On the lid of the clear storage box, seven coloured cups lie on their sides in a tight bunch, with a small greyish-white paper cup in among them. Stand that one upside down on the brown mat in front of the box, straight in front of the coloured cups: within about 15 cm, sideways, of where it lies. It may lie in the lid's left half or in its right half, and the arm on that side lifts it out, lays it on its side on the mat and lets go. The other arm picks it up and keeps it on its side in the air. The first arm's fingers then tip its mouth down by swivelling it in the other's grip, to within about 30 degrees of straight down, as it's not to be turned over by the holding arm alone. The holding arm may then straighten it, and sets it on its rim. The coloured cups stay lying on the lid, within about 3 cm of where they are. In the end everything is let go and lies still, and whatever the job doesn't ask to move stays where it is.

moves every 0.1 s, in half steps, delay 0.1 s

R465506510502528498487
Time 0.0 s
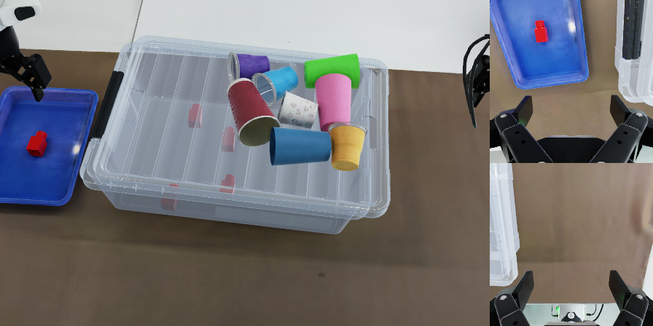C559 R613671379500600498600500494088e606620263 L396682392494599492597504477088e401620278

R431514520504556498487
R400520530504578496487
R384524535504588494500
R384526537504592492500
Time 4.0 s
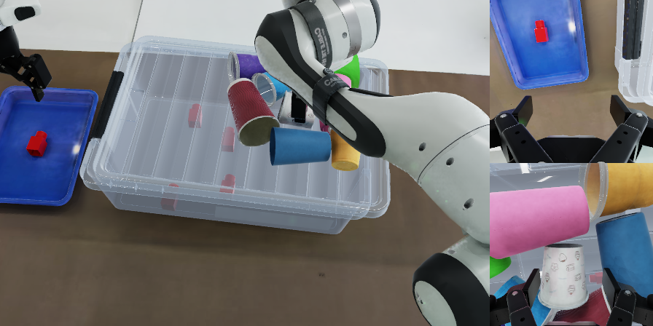C559 R532701399507599493478495403075e580642297 L396682392494599492597504477088e401620278

R504542504
R504522502
R504510502
R504506502
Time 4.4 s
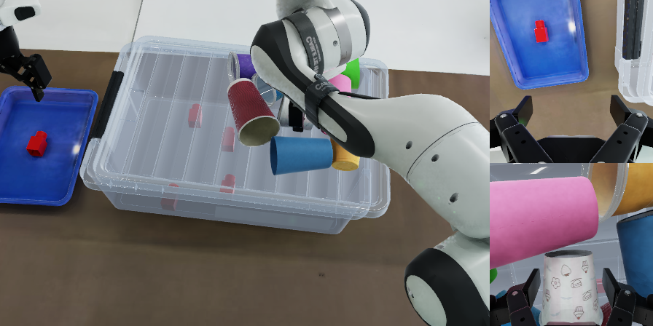C559 R532706399508599491478493403075e579644299 L396682392494599492597504477088e401620278

R504506502
R504506502
R504506500
R504504496
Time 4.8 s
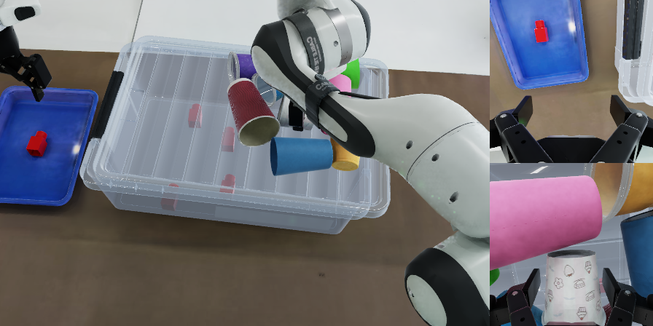C559 R532707400508599491478493403075e579644299 L396682392494599492597504477088e401620278

R502500494
R500496492
R498496494
R498498496
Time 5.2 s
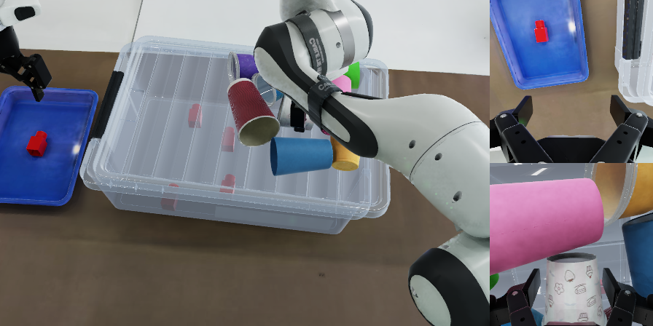C559 R533707399507599491478493403075e580643298 L396682392494599492597504477088e401620278

hold
hold
hold
hold
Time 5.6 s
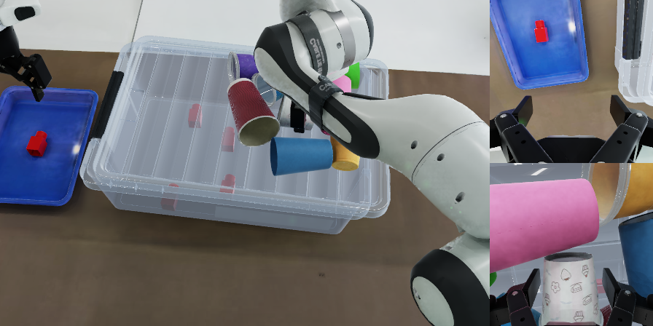C559 R533707399507599491478493403075e580643298 L396682392494599492597504477088e401620278

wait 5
R498500502500500500460
R498500502500500500460
R498500502500500500460
R498500502500500500460
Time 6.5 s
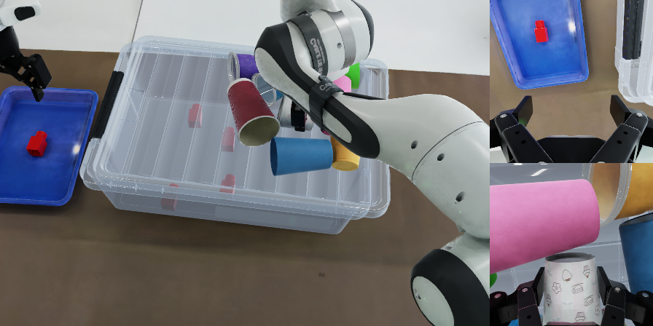C559 R533707399507599491478493403062e580643298 L396682392494599492597504477088e401620278

R498500502500500500460
R498500502500500500460
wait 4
R498486502 L515502475504510498500
R498470502502500502490 L531504450510522497500
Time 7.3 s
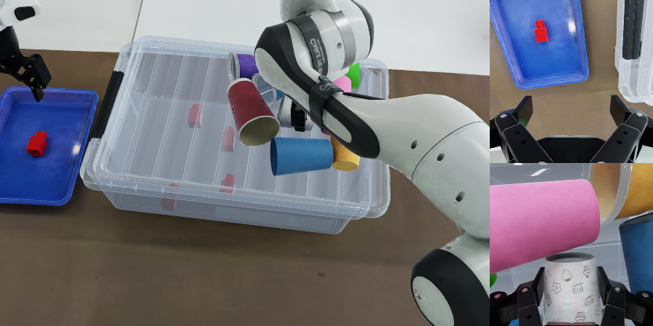C559 R533707399507599491478493403062e580643298 L396682392494599492597504477088e401619277

R500444502506500504490 L546506427514530495500
R502422498508500506490 L555504407518536493500
R506384492512492505490 L558502392519536491500
R509356483516484507490 L558504388521536489500
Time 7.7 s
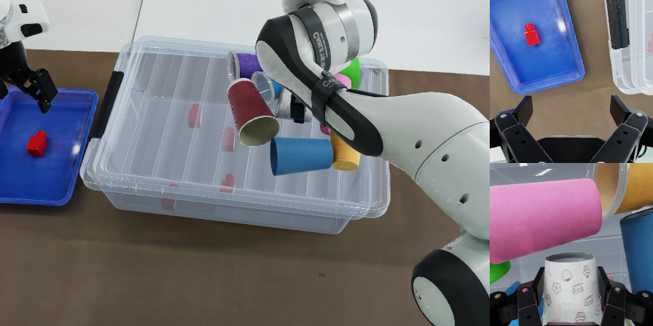C559 R532700401505600496478497402062e581642297 L401683386494600496593504464088e402618268

R505354454512456501490 L558508390521536487500
R500366428506434496490 L558512392519538487500
R492412392491416486490 L558512396519538487500
R486454373483410481490 L558512398519538485500
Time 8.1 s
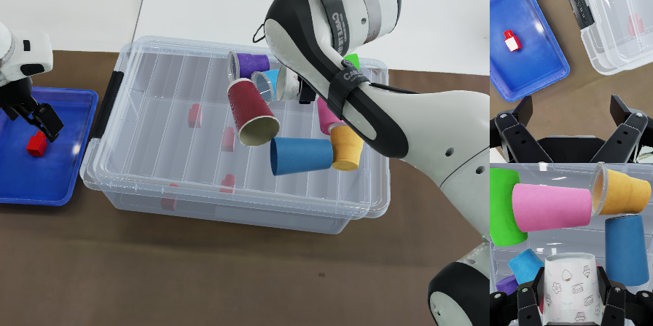C559 R531680397502600503501503400062e582636291 L409683372499600505585504448088e402617249

R482488365485408481490 L558512402519536483500
R482506361493406486490 L556512403517536483500
R489512354499406490490 L558514404517536483500
R497508346504406492490 L561516406517538481500
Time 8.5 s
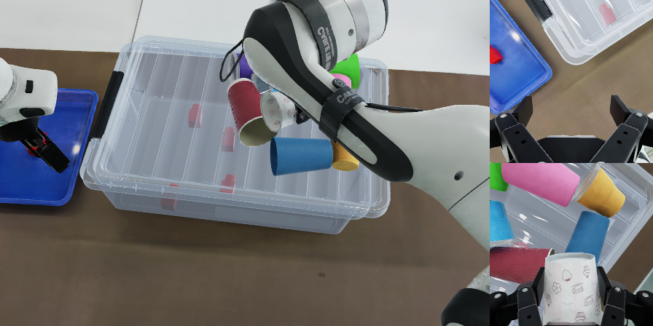C559 R524676380506600499547496412062e583631283 L416684360505599510574503433088e401620233

R505508341506406494490 L565520412517538479500
R507510339506406494490 L567524414517538479500
R507522343506406496490 L569530420517538479500
R505532347504406498490 L574532424517538479500
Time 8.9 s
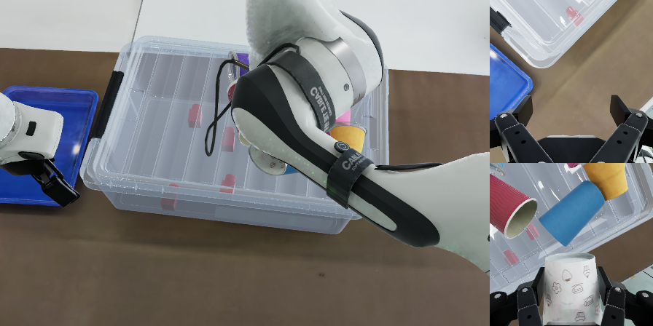C559 R518675360507600503584496445062e589622266 L425687348514598513561502421088e396625221

R501550354504406502490 L576538429515538477500
R500564358500406504490 L576542433513536477500
R502586370500408504490 L577546441513536477500
R505600380498408504490 L577550447511536475500
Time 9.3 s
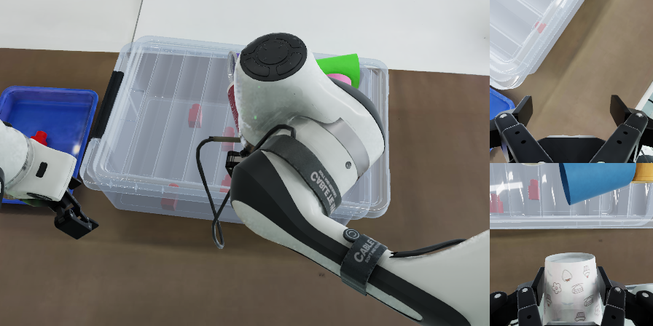C559 R514681341505600508600496493062e595618251 L435693339524596513545501411088e390629214

R508618401498408504490 L579552453511538475500
R511628417498408506490 L580554459509538475500
R514634439496408506490 L578556465509538475500
R519638453496408506490 L578558471507536476500
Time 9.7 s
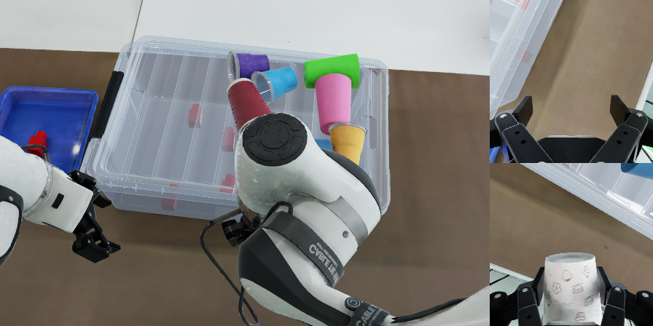C559 R512697328501600509591496542062e600617242 L446702334535593511528500404088e383631214

R522636467496408506490 L579562479505536476500
R521636475494410506490 L579566487503536476500
R517636479494410504490 L580570493501536478500
R511640483494410504490 L580574497499536478500
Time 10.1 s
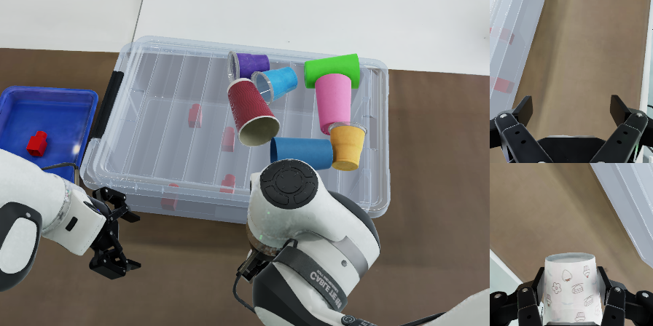C559 R513720325495600507555496584062e600617244 L458712330548588505507501400088e377628221

R507640486492416504490 L580576501499536480500
R505640486492426504490 L580576503497536482500
R505624488494452502490 L558556505497526488500
R505608488496474502490 L539532508498514492500
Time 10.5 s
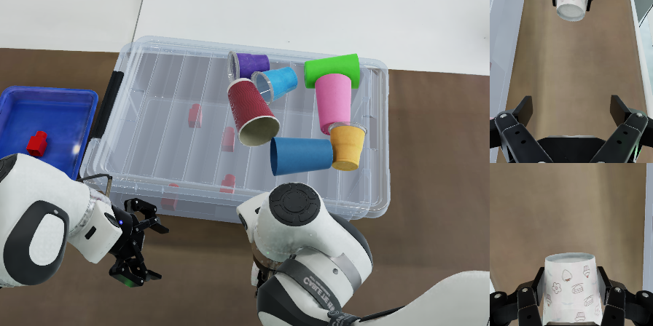C559 R514740325493600503517498599062e595618251 L468723328555583494489500401088e376623234

R505582488496490502490 L523508515500506494500
R505564488 L517492515502502494500
R509538489 L515488513502500494500
R509520489 L515490509
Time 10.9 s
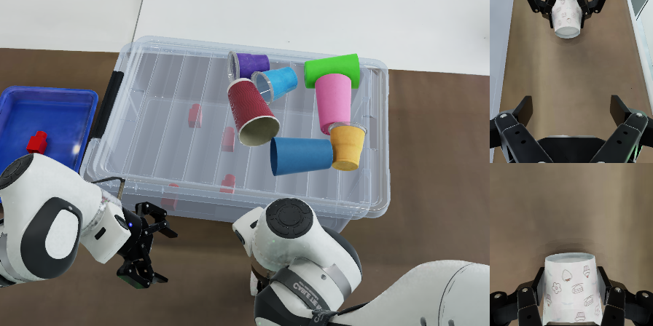C559 R513750325493600502513499599062e591619257 L469725329555583492487499401088e378621239

R511508489 L512494507
R512502491 L510498505
R511502489 L506502504
R511502489 L502504504
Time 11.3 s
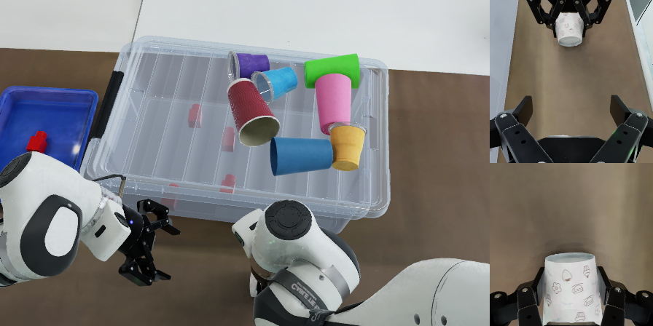C559 R513752325493600502512499599062e590620258 L470723329557582493487500401088e378621240

R511502489 L500504502
R510498491
R508496494
R508496494
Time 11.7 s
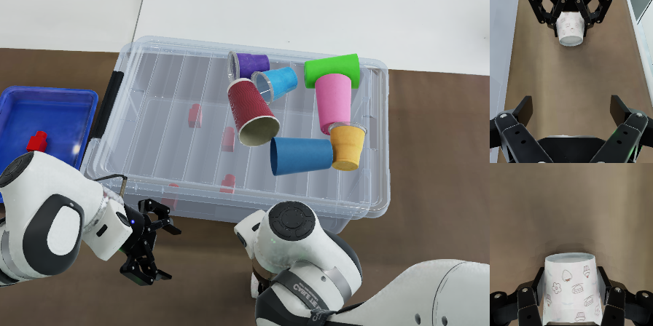C559 R514753324492600501513500599062e590620258 L471724330557582492487500401088e378621241

R506496496
R502496498
hold
hold
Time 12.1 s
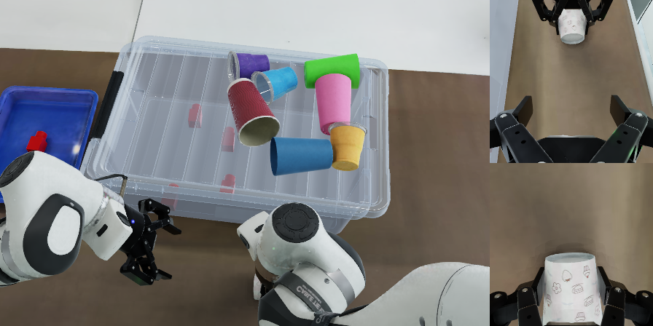C559 R515752323492600501513500599062e591619257 L471724330557582492487500401088e378621241

hold
hold
R498500500500500500527
R498500500500500500527
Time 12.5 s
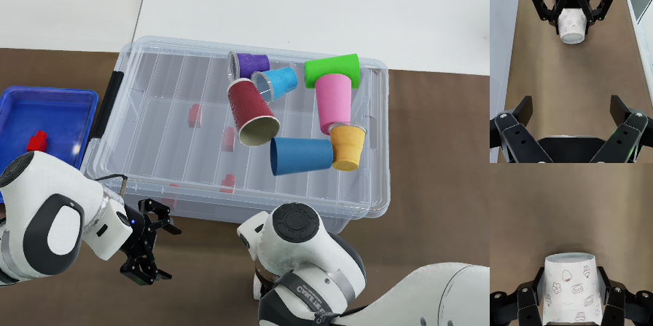C559 R515752323492600501513500599062e591619257 L471724330557582492487500401088e378621241

R498500500500500500527
R498500500500500500521
R498500500500500500508
hold
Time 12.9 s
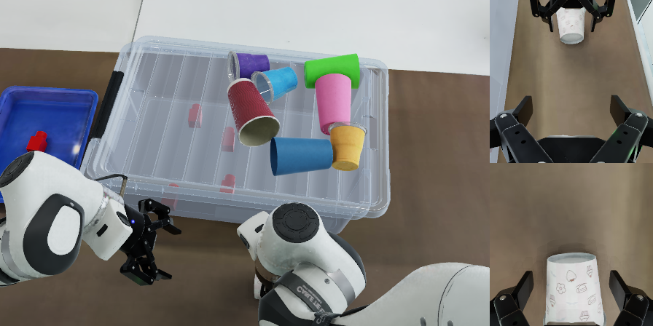C559 R515752323492600501513500599088e591619257 L471724330557582492487500401088e378621241

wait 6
R508462500501500512500
R518424499503500524500
R540394498506500540500 L534514494
R566380494511500551500 L568530490
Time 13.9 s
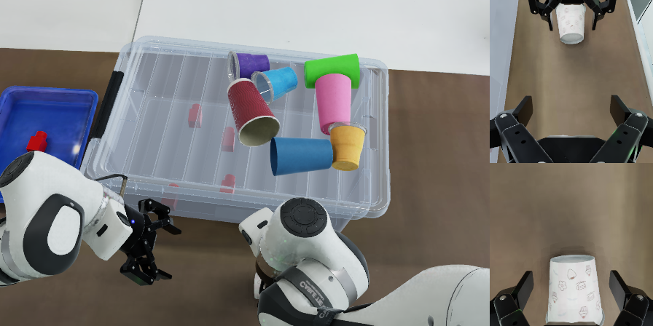C559 R513747324484599500513502599088e595619253 L471724330557582493487500401088e379621242

R593386484514502559500 L597548484
R607396474514502561500 L613568483
R614412465512502561500 L615578485498502506500
R616422461512500561500 L618576493498504506500
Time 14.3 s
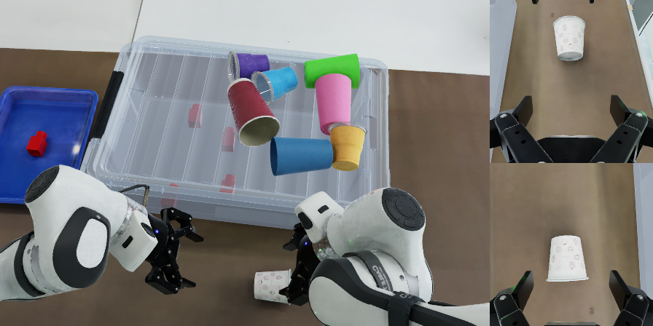C559 R524730325456590505513501599088e613618238 L484727326559580494488501401088e383619247

R580448467509500546500 L584558503500502506500
R544470469506500528500 L553538511500502506500
R512486473503498512500 L525520515
R497498482 L511506513
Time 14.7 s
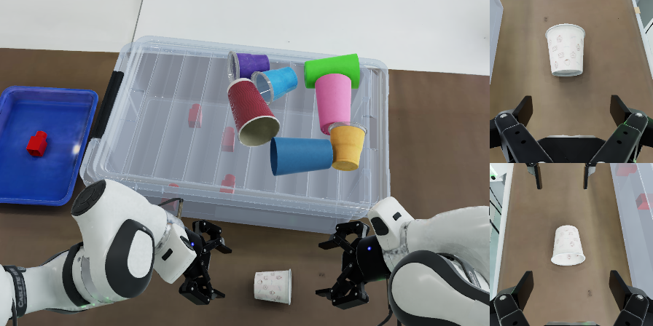C559 R536722322436577509514499599088e634625225 L496736325557582492487500401088e394617257

R495504490 L507500510
R498506496 L504502506
R502506498 L502502506
R502504500 L502504504
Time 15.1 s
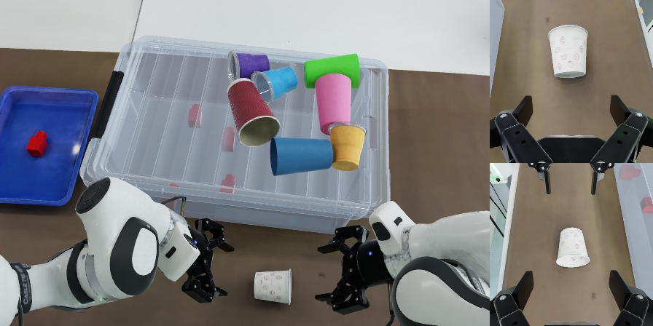C559 R536722320436576508512499599088e636626224 L496735325557582493487500401088e395617258

R502502502 L502504504
L500504504
L500504502
hold
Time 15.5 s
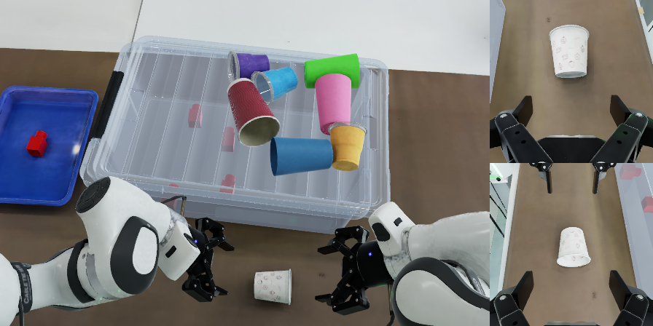C559 R536722320436577508512500599088e636626224 L496735326557582493487500401088e395617258

hold
hold
hold
hold
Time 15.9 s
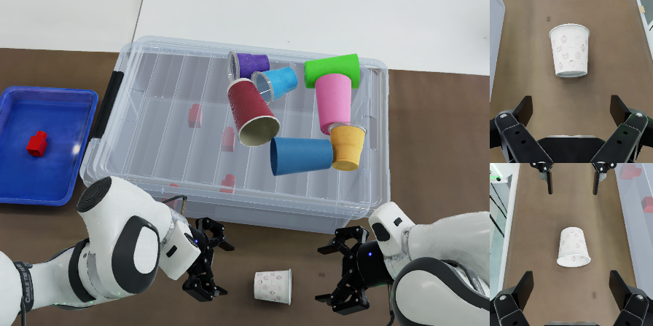C559 R536722320436577508512500599088e636626224 L496736326557582493487500401088e396617258

hold
R502502502500502500460 L526518496500498500500
R502502502500502500460 L550536491500496500500
R502502502500502500460 L567558488500494502500
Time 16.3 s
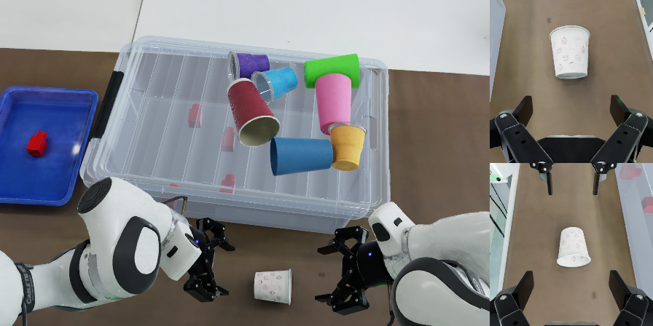C559 R536722320436577508512500599080e635626224 L498736326558581493488500401088e397617259

R502502502500502500460 L578574489500494504500
R502502502500502500460 L572576494500494504500
R502502500500500500460 L564572500
R500502500498500500464 L550560503
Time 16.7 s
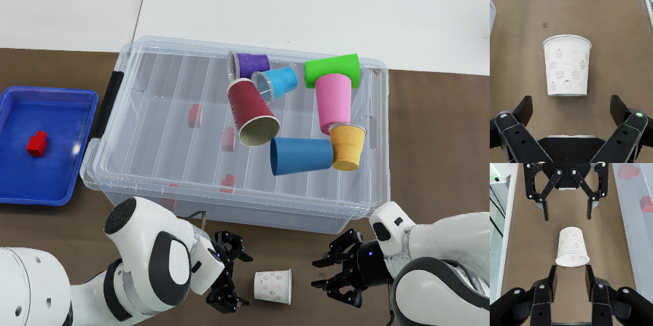C559 R536722321436577509513499599029e635625224 L507745323558581495491500400088e408618264

R500500498500500500480e490496495 L540548506
R500500500500500500493e490496495 L526528506
L516510505
L510498503
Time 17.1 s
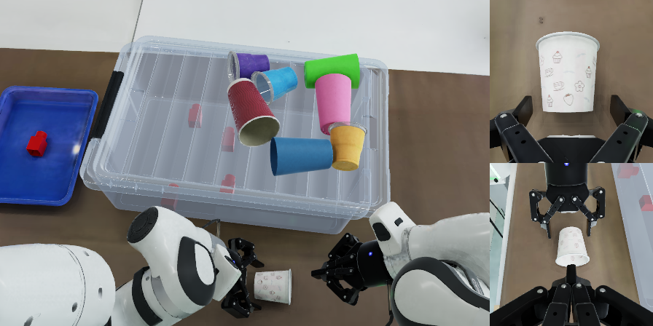C559 R536722321436577509514500599000e635625224 L513753323557582495492500400088e419620268

L506492502
L504492500
L504494498
L504494498
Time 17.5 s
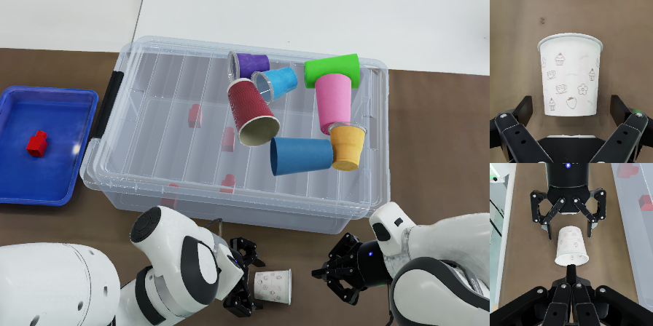C559 R536722321437577509514499599000e634625224 L513753323557582495492500400088e420620269

L502494500
L500494502
L498496502
L496496502
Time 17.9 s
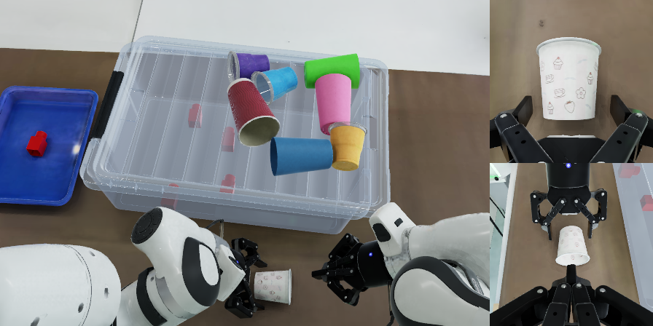C559 R536722320436577509513499599000e634625224 L514753323557582496492500400088e420620269

L498496500
L498496498
L500496496
L500496496
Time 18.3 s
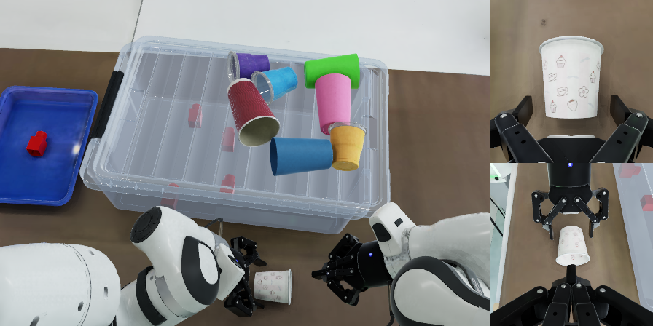C559 R536722320436577509513499599000e634625224 L514753324557582496492500400088e420620269

L498496498
L498496498
L498496498
L498496498500500500460
L498498498500500500460
L498498498500500500460
L498500496500500500460
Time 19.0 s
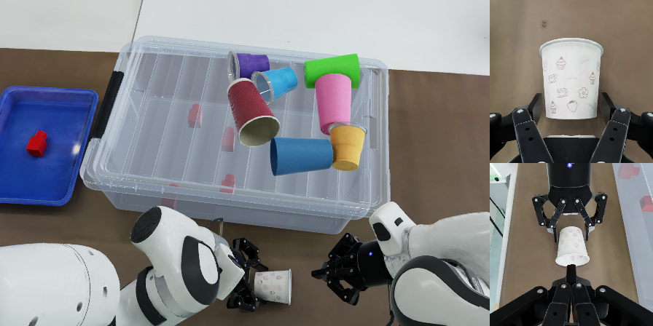C559 R536722321436577509513499599000e634625224 L514752324557582496492500400058e420620269

L498502496500500500460
L498502496500500502460
L498502496500500502460
L496502496
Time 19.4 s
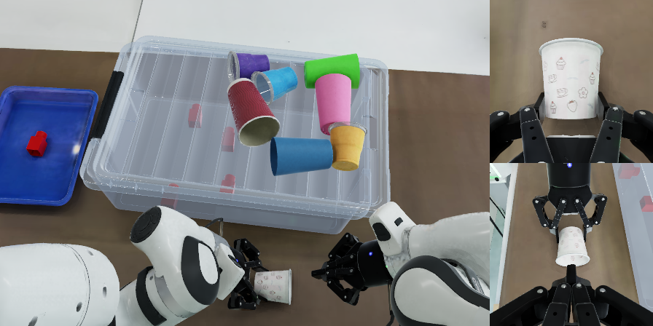C559 R536722321436577509513499599000e634625224 L514752324557582496492500400058e419620269

L496502498
L496502498
hold
R470496504498498500500 L496478498
R442492507498496500500 L496456500
R415490511500494498500 L498414500
R397494512500492496500 L496382498
R389498517502492496500 L494402496
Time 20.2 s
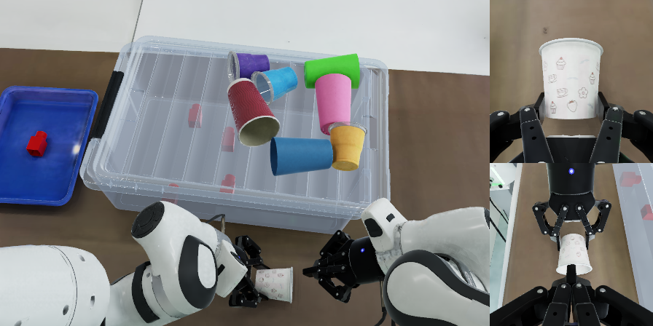C559 R528719321435575506511501599000e631623229 L515744324555583497492501400058e414619266

R387500521502494496500 L490436493
R419504519502496496500 L487476489
R449506515504498496500 L491502490
R475506512 L496510494494502502490
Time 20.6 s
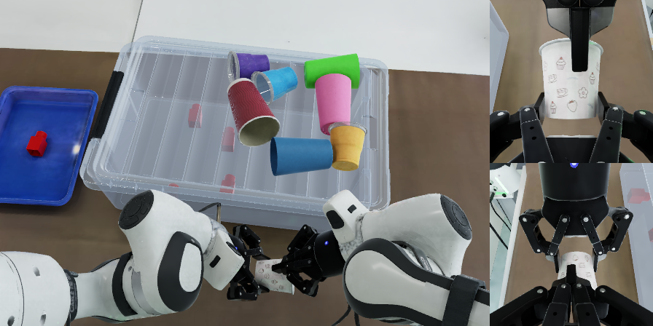C559 R516719322435576503507502600000e625620237 L514735324558582498493502400058e406617262

R488502505 L500508498
R490500501 L500506500
R492498498 L502504504
R492500496 L504504504
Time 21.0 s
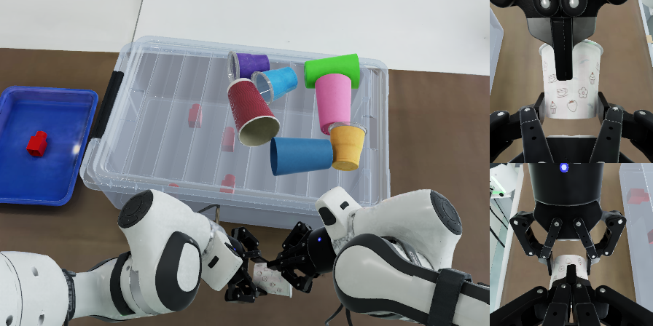C559 R515719324436577504508501600000e622619239 L513736323557582496492500400058e406617262

R494502496 L506502504
R498504496 L506502504
R502504498 L506502506
R504506498 L506502506
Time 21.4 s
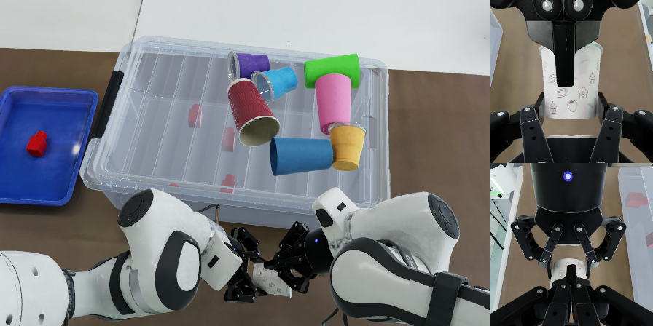C559 R514718324436576505507499600000e622619239 L513736323557582495492500400058e406617262

R504506498 L506502506
R504504498 L506502506
L504502504
L502502502
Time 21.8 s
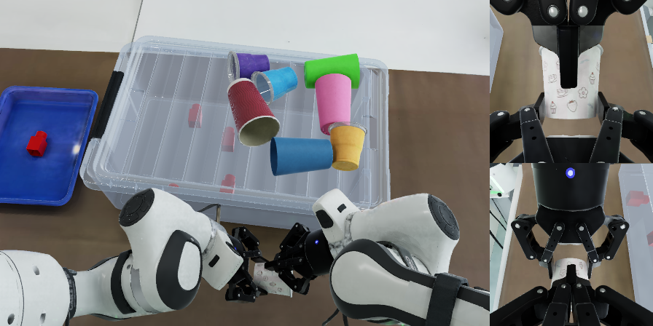C559 R514719323436577505507500600000e622619239 L513736323557582495492500400058e406617262

hold
hold
hold
hold
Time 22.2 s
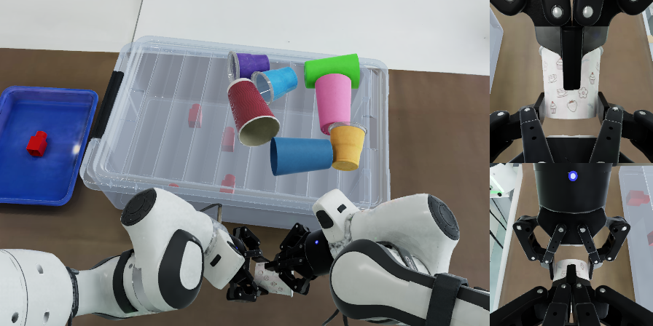C559 R514719323436577505508500600000e622619239 L514736323557582495492500400058e407617263

R500506500
R498514500500498500500
R512518499
R526518498
R536522500
R542522500
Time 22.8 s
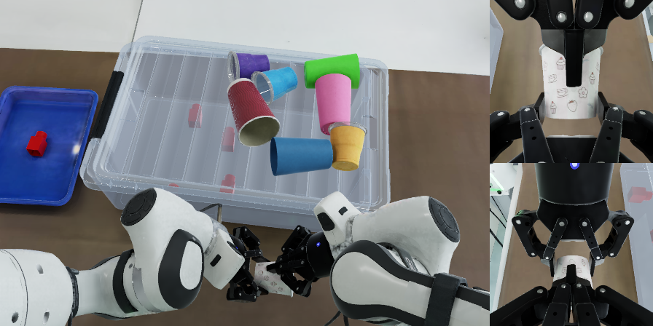C559 R515722323436577505508500600000e622619239 L514736323557582495492500400058e407617263

R544522499
R544522497
R550528495
R556538493 L500496500
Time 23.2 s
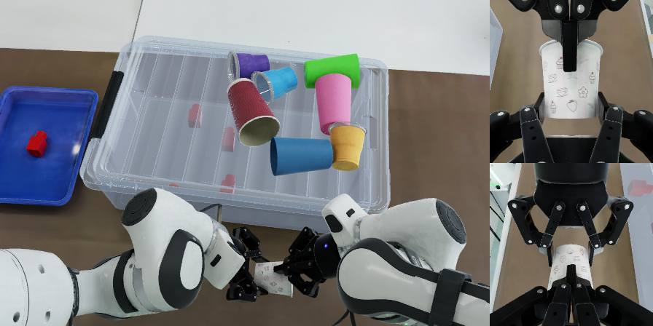C559 R519724323436577505507500600000e623619239 L514737323557582495492500400058e407617263

R560548494 L500494500
R560556494 L500494500
R554564495 L500492500
R546568495 L502492500
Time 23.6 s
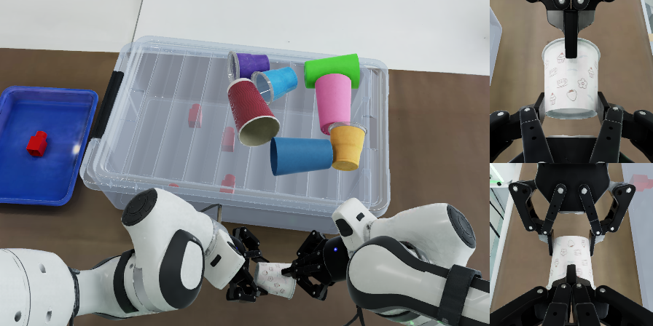C559 R524728323435576504507500600000e625620240 L513737324556583495492499400058e408617263

R532568496e480494527 L502492498
R520570499e466492536 L502492498
R508572500500498494500 L502492498
R500576500500498492500 L502492498
